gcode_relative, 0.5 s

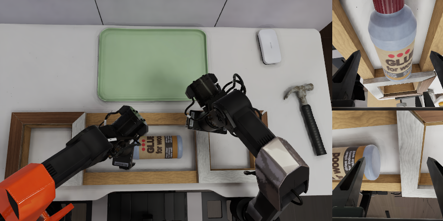R 265 -145 108, 0 10 -99, -13 -99 -10, 76. L 209 49 95, 4 -28 -96, 99 -12 8, 89. Camera 146 1 873, 21 -6 -98, -2 -100 6

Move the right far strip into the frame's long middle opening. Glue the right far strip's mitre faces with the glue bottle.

T1 G91 G1 X10.3 Y-22.7 Z1.3 A-0.1 B1.8 C-17.0 S72.3
T2 G91 G1 X2.9 Y-38.2 Z0.7 A-1.8 B4.5 C7.0 S93.0
